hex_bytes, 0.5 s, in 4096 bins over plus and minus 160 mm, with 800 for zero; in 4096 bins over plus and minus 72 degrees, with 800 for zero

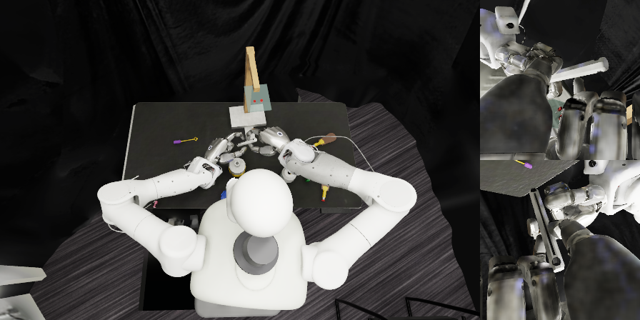R 43 957 431, -73 68 11, 13 29 -95, 12, tips -37 -91 196, -35 -108 196, -17 -80 100, 3 -81 93, 21 -87 83. L 24 987 438, 94 24 23, -17 -26 95, 30, tips -35 84 198, -34 121 198, -13 80 100, 8 81 93, 26 87 83. Camera 1275, 1 94 35, 100 -1 0

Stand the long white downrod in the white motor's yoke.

800800800800800800FFF8008008008008008008008008008008008008008008007DD7ED76A800800800A93800800800800800800800800800800800800800800800
